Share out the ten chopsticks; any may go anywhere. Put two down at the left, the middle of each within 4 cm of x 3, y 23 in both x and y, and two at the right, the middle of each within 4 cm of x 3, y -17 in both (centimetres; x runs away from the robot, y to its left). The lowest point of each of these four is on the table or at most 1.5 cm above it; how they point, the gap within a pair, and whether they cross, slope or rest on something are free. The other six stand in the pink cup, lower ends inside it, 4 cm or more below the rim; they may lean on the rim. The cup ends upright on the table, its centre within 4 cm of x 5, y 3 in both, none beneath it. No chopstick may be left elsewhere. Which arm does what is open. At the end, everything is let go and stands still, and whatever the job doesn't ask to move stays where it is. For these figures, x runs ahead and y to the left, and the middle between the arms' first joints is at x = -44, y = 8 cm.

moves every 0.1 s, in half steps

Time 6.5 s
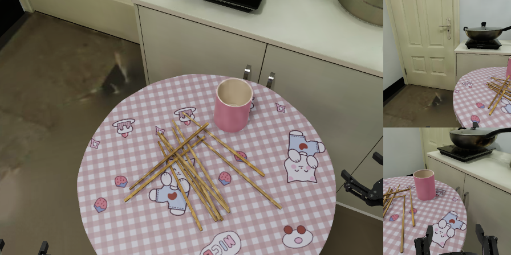C558 R580670335455524586588498547070e598653198 L425671298505527596600502494071e465649165

L508502513488504500460
L517502528473508503460
L527492542469514506460
L530490546469516506477
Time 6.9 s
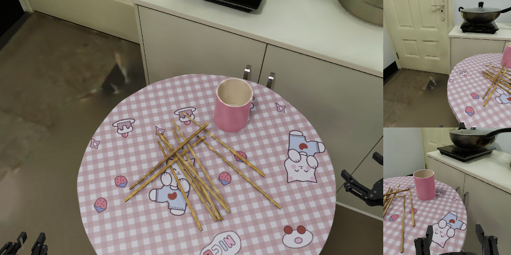C558 R580670335455524586588498547070e598653198 L429673303510547588599500488023e453651170

L530490550469514506489
L532490552469514508500
L537490555468518510500
L537492557470518510500
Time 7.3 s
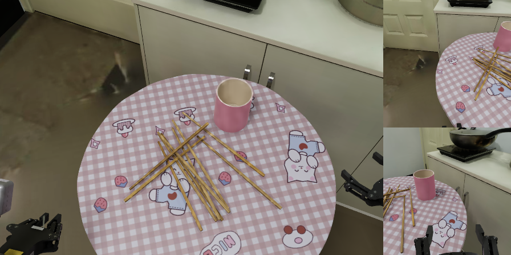C558 R580670335455524586588498547070e598653198 L436674312516568572598500478016e434652187

L541494560472518511500
L547496560475518509500
L536494547483514508500
L529510540485512510500e412416578
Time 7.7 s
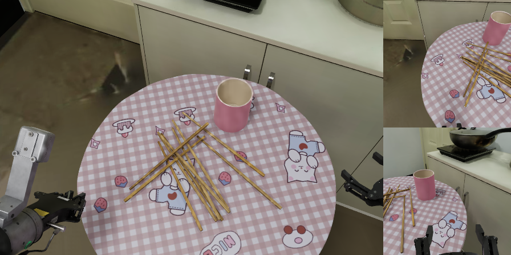C558 R580670335455524586588498547070e598653198 L446673321521578559595499468016e417644206

L539514545487514510500e447442584
L548510550491516507500
L532500534498510504500
L536502533498510502500
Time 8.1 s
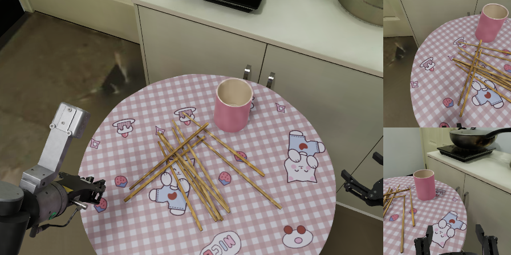C558 R580670335455524586588498547070e598653198 L454675329523582553591501459016e411637221

L547508540496512503500e497480568
L557508547496514503500e502478581
L536502535498510504500
L538502533496510501500
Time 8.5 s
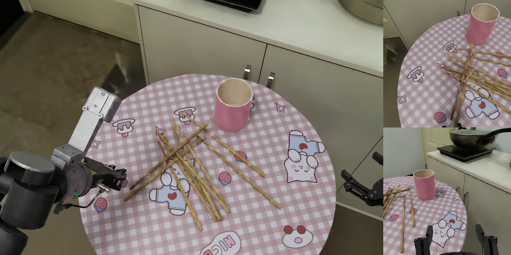C558 R580670335455524586588498547070e598653198 L463677336525584548588501452016e412634233

L547508540496512503500
L558508548496514503500
L538504533498510502500e507470553
L536504533498510502500e508464551
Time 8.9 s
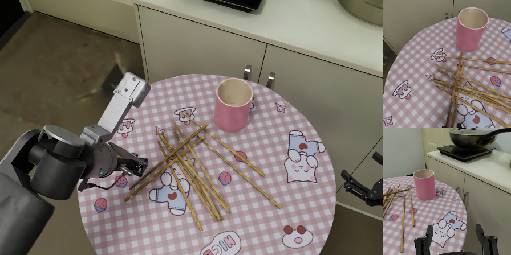C558 R580670335455524586588498547070e598653198 L472679342529585544584499446016e415631243

L537508541495512505500
L557508547495514505500
L538502535498510504500
L538504533498510504500e522466549
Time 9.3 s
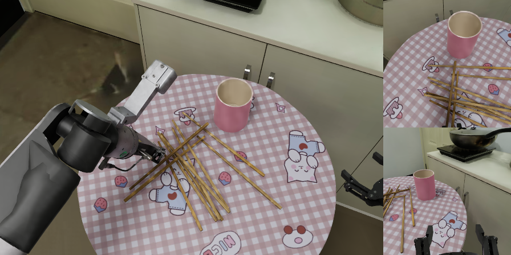C558 R580670335455524586588498547070e598653198 L481681350530588538579500438016e421626256

L543510542498512504500e533458561
L557512547497516506500
L532508532497510506500
L525516525498508504500
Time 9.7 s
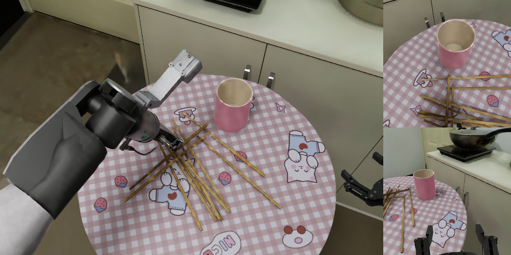C558 R580670335455524586588498547070e598653198 L490684357531589533573500432016e428620267

L521526525498510504500
L524530519498512504500e534474535
L516520516498508504500e527476528
L505518511497506506500
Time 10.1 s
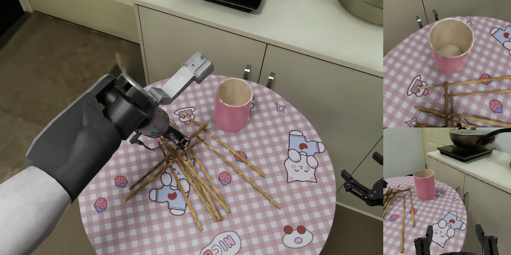C558 R580670335455524586588498547070e598653198 L494689360531590529569500427016e433616272

L505518509499506504500
L503518506
L501516504498502502500
L502512502
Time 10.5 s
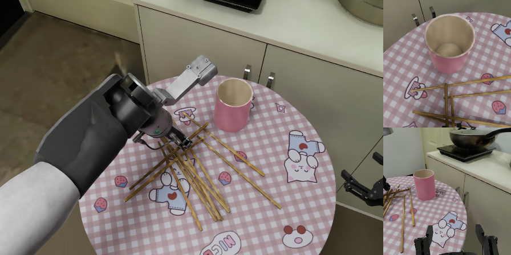C558 R580670335455524586588498547070e598653198 L495692361530591527567500425016e436616274

L500512502500504500500
L500512502
L498514502500502502500
L502510500e505492507
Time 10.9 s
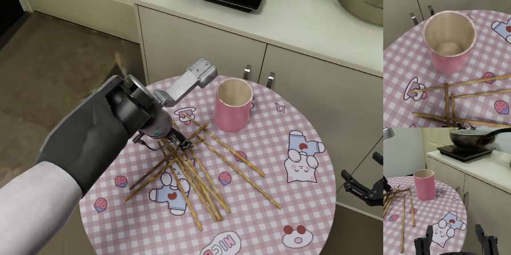C558 R580670335455524586588498547070e598653198 L495695362531591527565500424016e437616274

L502504498
L498498504
L498498504
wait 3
L496508501
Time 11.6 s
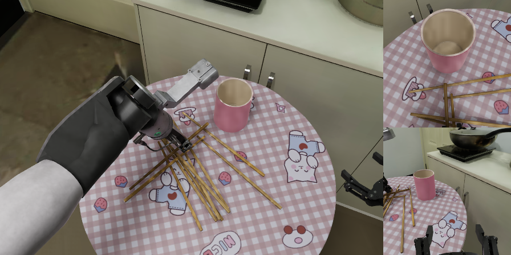C558 R580670335455524586588498547070e598653198 L495695362531591527565501424016e437615275

L494516503
L494516499
L499516496
L498518498
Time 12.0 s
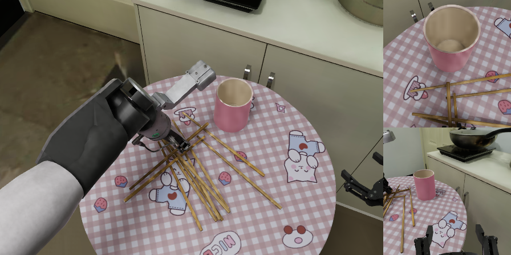C558 R580670335455524586588498547070e598653198 L493697363530591527565501424016e437616275

L498520498
L499520496
L501520496
L501514496
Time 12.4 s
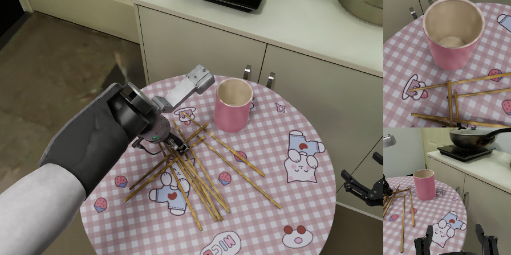C558 R580670335455524586588498547070e598653198 L493700363530591527565501424016e438617275

L501508496
L501504496
L501504496
L501504496
L502504496
hold
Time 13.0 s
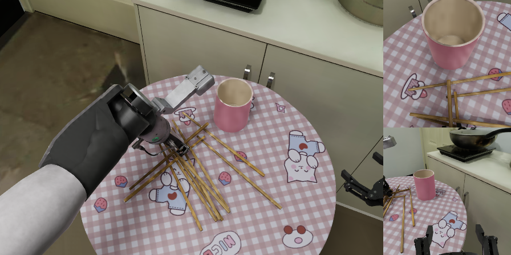C558 R580670335455524586588498547070e598653198 L493701362530591527565501424016e438617275

hold
hold
L500502500500498500484
L500502500500498500484
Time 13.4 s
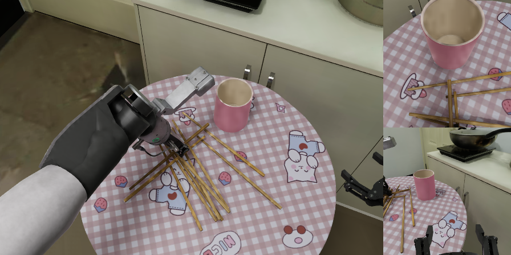C558 R580670335455524586588498547070e598653198 L493701362530591527565501424006e438617274

L500502500500500500494
hold
L500486500
L500472500500498500500
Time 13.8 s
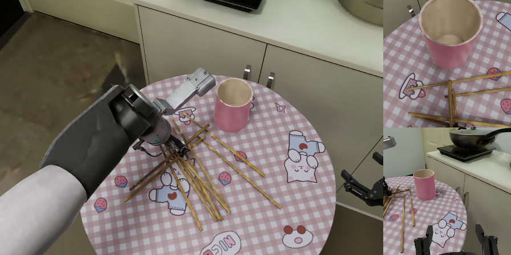C558 R580670335455524586588498547070e598653198 L494700361530592526565500424005e438617274

L496446501500496500496
L492430503500494502496
L486430502502492502496
L482438498502490502496
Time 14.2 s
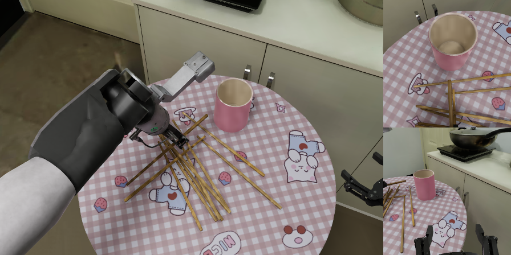C558 R580670335455524586588498547070e598653198 L492689360528592527569500427005e434613274

L486466498500494500496
L496484503
L498496502
L496498503
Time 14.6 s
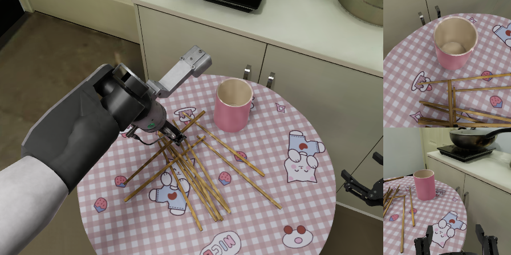C558 R580670335455524586588498547070e598653198 L491686360528592527570500428005e433612273

L496498503
L498498502
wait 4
L487494492500494502496
L474488485498488502496
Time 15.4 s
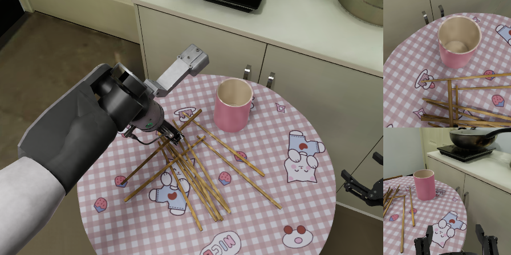C558 R580670335455524586588498547070e598653198 L489684360526592528572501431005e431613272

L457496470496480503496
L444506461494474503496
L454510462494478501496e466516467
L454512464496478501496e468508470
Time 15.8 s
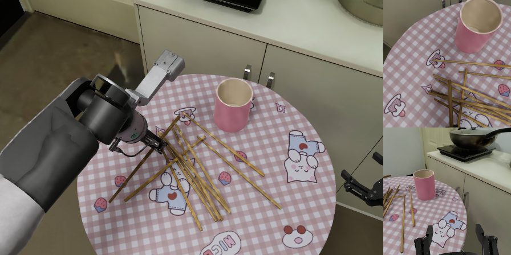C558 R580670335455524586588498547070e598653198 L479685353519594529583500444005e425616266

L444512463495476505496
L444516463494478503496
L448524463494480501496
L446530461494478503496
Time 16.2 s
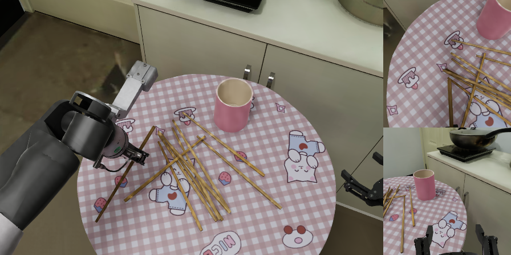C558 R580670335455524586588498547070e598653198 L467688347512595528591501459005e419618260

L446534461494476503496e473498470
L465544473496484501496e482490484
L475548487498492504496
L489544491
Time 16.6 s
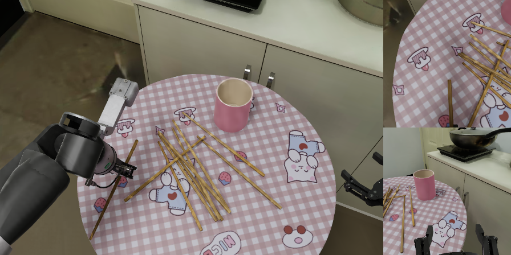C558 R580670335455524586588498547070e598653198 L460696343508596527595501468005e416618256

L493536491498496500496
L497532492e499484506
L499528494e499478510
L492520499
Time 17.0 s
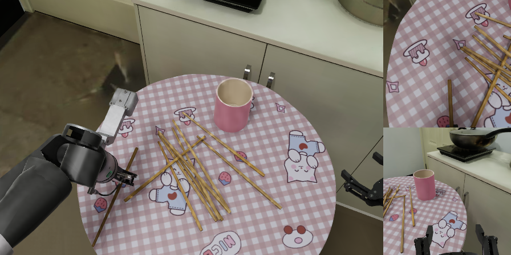C558 R580670335455524586588498547070e598653198 L460702341508596526595501470005e416617257

L496516501
L500512500
L502514496498500500496e503488508
L502518496e503486510
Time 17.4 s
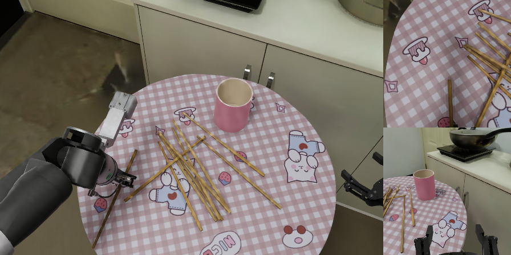C558 R580670335455524586588498547070e598653198 L460704341508596526595501470005e416616258

L500514500
L500508500
hold
hold
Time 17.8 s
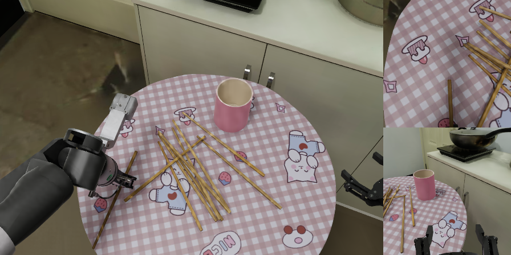C558 R580670335455524586588498547070e598653199 L459705341507596526595501470005e417615258

hold
R487502508489498495460 L502502500500500500514
R473502519475496487460 L502500500500500500511
R458490527472494482460 L502482500500498500508
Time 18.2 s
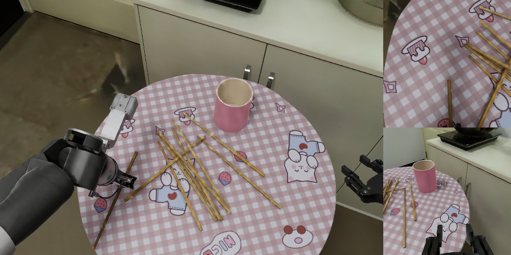C558 R577672337456539581588500548032e602654203 L460705341507596526596501470015e416615258

R454488530472492480476 L500464500
R456488529476492483488 L490440499504494499500e477466487
R462488527482494486500 L480430497508490497500e469460476
R466490526483494488500 L474430497510488499500
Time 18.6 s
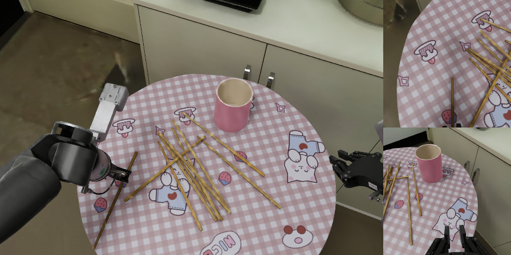C558 R570672341458558570586500551015e610657220 L457695340507596529597500476015e413610255

R466492526483494488500 L459446487508488499500
R468494526484494486500 L446458481508488499500
R466494526484494486500 L432468477508486499500
R477494521489496491500 L456476484506492499500
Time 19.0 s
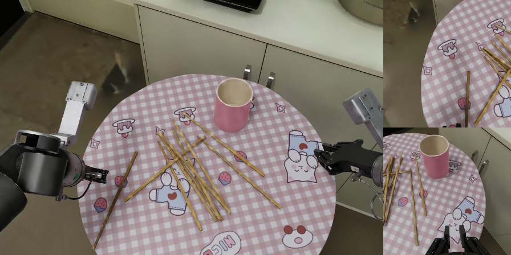C558 R563672345461570560584500554015e616656238 L447687337505594534599501484015e406606245

R473500521489496491500 L456474484506492499500
R469512522484494484500 L450468482508490499500
R460514527482492482500e558408628 L434464478508488499500
R476506527488496484500e532432597 L456474484506492499500
